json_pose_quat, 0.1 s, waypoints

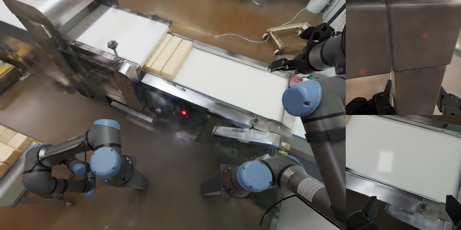R 368 -371 427, 49 0 -87, -1 -100 -1, 88. L 147 891 -365, 44 83 -35, 88 -47 0, 53. Camera -119 29 920, 46 2 -89, 9 -100 2
{"right": {"position": [0.368, -0.371, 0.427], "rotation": [0.002, -0.967, 0.007, -0.256], "gripper": 0.088}, "left": {"position": [0.147, 0.891, -0.365], "rotation": [0.292, -0.704, -0.423, -0.491], "gripper": 0.053}}

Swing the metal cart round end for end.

{"left": {"position": [0.149, 0.892, -0.365], "rotation": [0.293, -0.704, -0.420, -0.492]}}
